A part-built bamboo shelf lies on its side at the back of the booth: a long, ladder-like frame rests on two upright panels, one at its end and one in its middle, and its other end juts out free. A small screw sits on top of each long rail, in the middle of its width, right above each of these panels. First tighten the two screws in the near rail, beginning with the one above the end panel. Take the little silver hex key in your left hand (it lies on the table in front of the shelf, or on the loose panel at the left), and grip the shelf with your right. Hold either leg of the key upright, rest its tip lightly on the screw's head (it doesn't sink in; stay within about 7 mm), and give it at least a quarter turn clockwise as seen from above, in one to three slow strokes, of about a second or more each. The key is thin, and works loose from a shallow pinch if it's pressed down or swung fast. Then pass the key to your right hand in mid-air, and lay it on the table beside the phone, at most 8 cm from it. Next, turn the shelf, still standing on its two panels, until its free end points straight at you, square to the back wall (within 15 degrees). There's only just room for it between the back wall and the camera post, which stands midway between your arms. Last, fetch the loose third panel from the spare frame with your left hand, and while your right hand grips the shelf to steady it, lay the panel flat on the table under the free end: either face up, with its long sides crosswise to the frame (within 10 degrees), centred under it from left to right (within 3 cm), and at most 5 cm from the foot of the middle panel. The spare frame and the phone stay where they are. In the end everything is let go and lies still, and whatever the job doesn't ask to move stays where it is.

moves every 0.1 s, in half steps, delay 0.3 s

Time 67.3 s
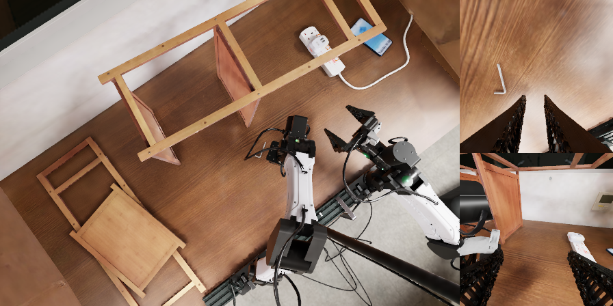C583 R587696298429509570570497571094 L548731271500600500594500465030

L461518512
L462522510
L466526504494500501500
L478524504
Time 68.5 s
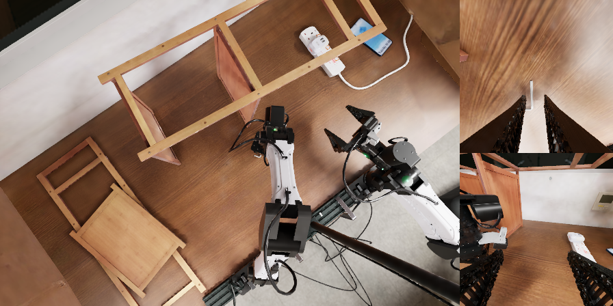C583 R587696298429509570570497571094 L537737279501600500593500464030

L487522477492498502500
L487518477492498502500
L486516478493496503500
L486516478493496503500
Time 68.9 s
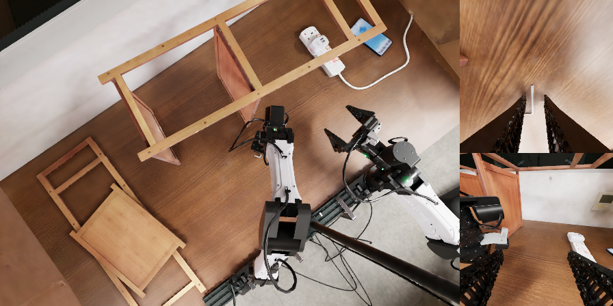C583 R587696298429509570570497571094 L537738280501600502593500464030

L486516478493496503500
L486514478493498503500
L487514479493498503500
L487514479493498503500
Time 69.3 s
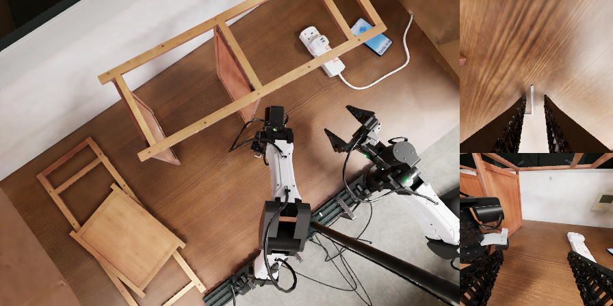C583 R587696298429509570570497571094 L537738280501600502594500465030

L487514479493498503500
L487514479493498503500
L487514479493498503500
L488514478493498503500
L490508483493498503470
L493504488493498503470
L494504491493498503492
L497504493493498503500
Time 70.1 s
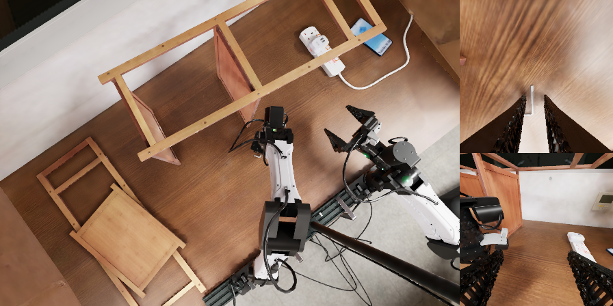C583 R587696298429509570570497571094 L537738280501600502594500465019

L496504495
L497504498
L497504498
L497504498
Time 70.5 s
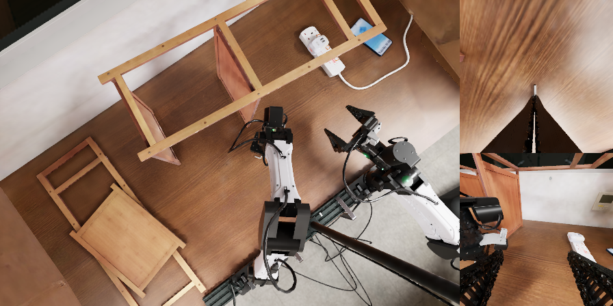C583 R587696298429509570570497571094 L537738279501600500594499465003

L496504499
L497504501
L498504499
L498504499
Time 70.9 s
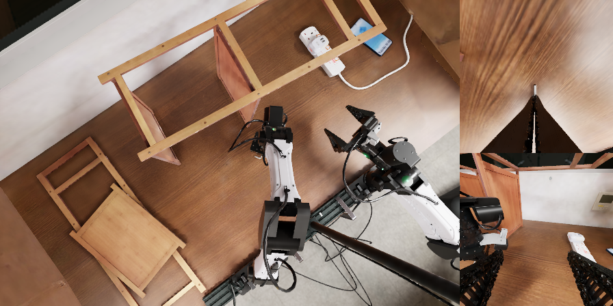C583 R587696298429509570570497571094 L537738279501600499594499465003

L498504499
L498504499
L498504499
L498500499500512500498
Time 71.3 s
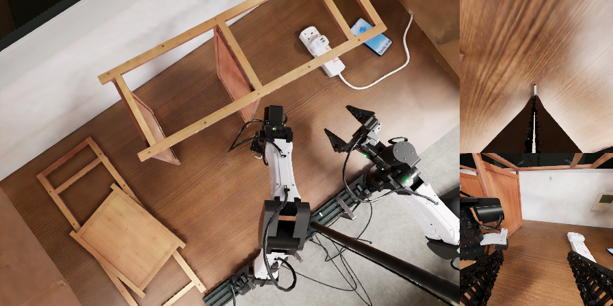C583 R587696298429509570570497571094 L537738279501600499594499466003

L498498499500522500498
L498498499500550500498
L499498497500574500498
L501498498500596500498
L501498498498610499498
L502498497498618499498
L504498498499622497498
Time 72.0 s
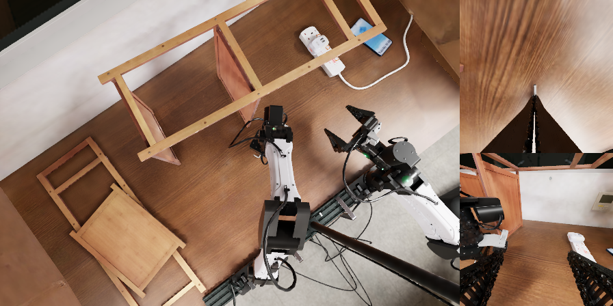C583 R587696298429509570570497571094 L536738279499600499585500447003

L503498495499614497498
L503498495499606497498
L503498495498586499498
L503498495499568497498
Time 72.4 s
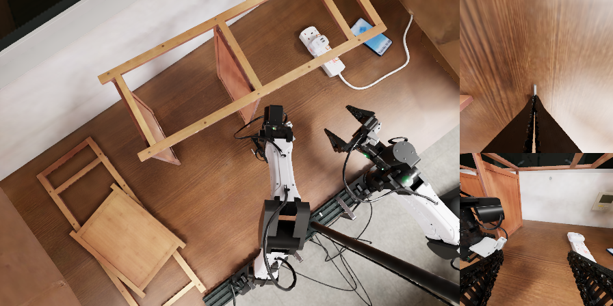C583 R587696298429509570570497571094 L536738280499600499546500411003

L503498495499544497498
L503498495499528497498
L503498495499516497498
L503498495499510497498
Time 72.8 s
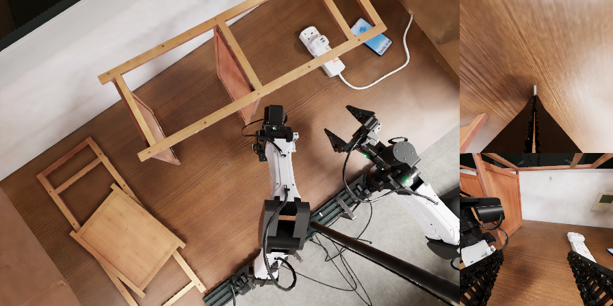C583 R587696298429509570570497571094 L536738280499600499509499400003

L503498495499508497498
L503498495499506497498
L503498495
L503498495
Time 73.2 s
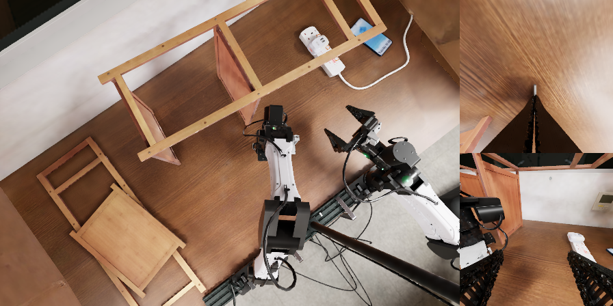C583 R587696298429509570570497571094 L536738280499600499502499400003

L503498495
L503498495
L503498495
L503498495
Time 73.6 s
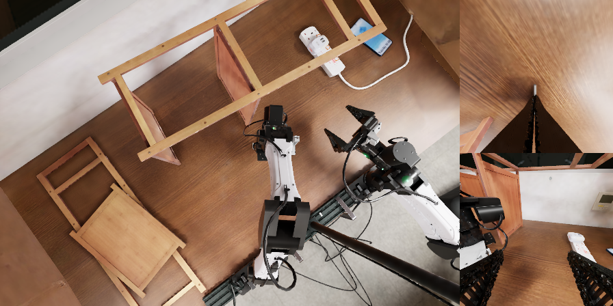C583 R587696298429509570570497571094 L536738280499600499500499400003

L502498497
hold
hold
hold
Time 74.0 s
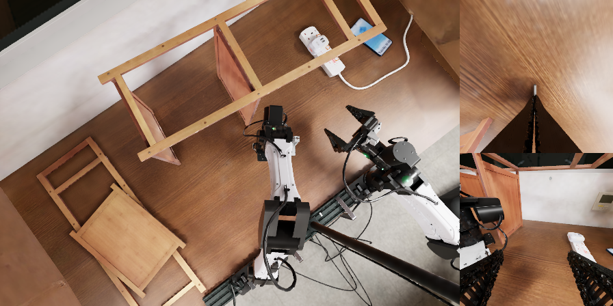C583 R587696298429509570570497571094 L536738279499600499499499400003

L503494495
L505488489
L510488478
L514486476
L513486480
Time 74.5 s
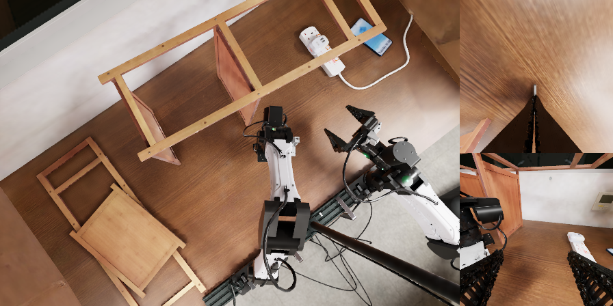C583 R587696298429509570570497571094 L537738278500600498499498400003

L516488487
L516490494506498502498
L515490496
L515492496
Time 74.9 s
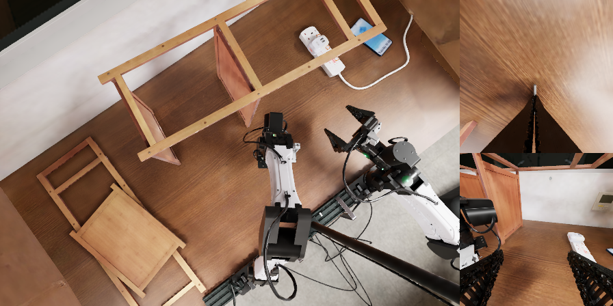C583 R587696298429509570570497571094 L537738272500600496499496400003

L514492497
L513494499
L513498499
L511498502
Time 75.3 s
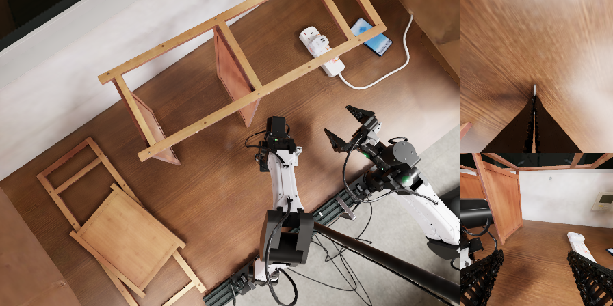C583 R587696298429509570570497571094 L538738270500600496500496400003

L511498502
L508496506
L507496504
L508496506
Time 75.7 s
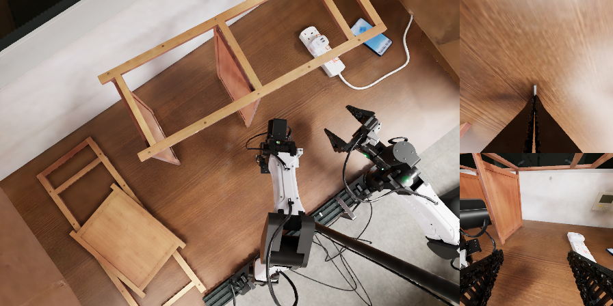C583 R587696298429509570570497571094 L539738269500600497500497400003

L508496506
L507498504
L502498504
L499496504
L497496505
L497496505
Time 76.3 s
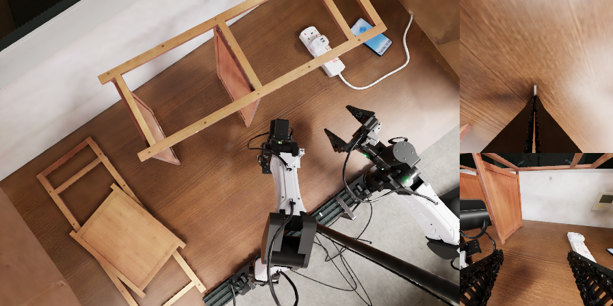C583 R587696298429509570570497571094 L540738269500600497500497400003

L497498505
L497498505
L498498503
L498498503
L498498503
L499498502
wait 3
